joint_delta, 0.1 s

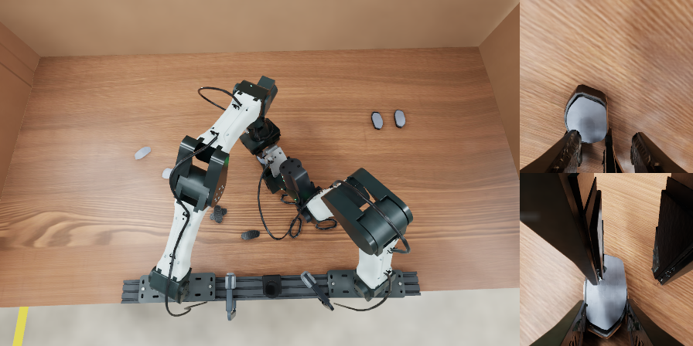R joints 37 114 33 48 0 -1, 352 3 13, 69 50 -52, 59 -81 0, 30. L joints -27 142 120 -75 16 -61, 384 8 32, -21 -17 -96, 58 -81 2, 30. Camera 19 0 903, 32 3 -95, -2 -100 -4

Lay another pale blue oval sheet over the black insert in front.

R499499501491498500495 L498503499509502502499
